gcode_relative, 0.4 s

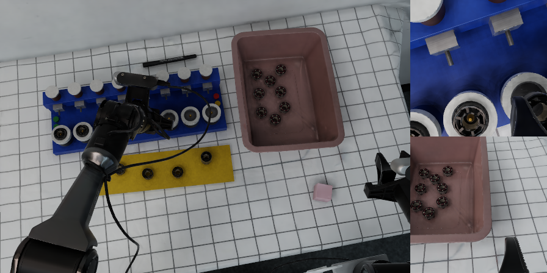R 209 -330 234, 82 -12 -56, -13 -99 1, 37. L 433 105 96, 33 -13 -94, -38 -92 0, 24. Camera 99 40 953, 29 -6 -95, -21 -98 0

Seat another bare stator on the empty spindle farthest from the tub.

T1 G91 G1 X0.0 Y0.0 Z0.0 A0.0 B0.0 C0.0 S37.6
T2 G91 G1 X-0.7 Y-1.7 Z-0.7 A0.0 B0.0 C0.0 S14.3
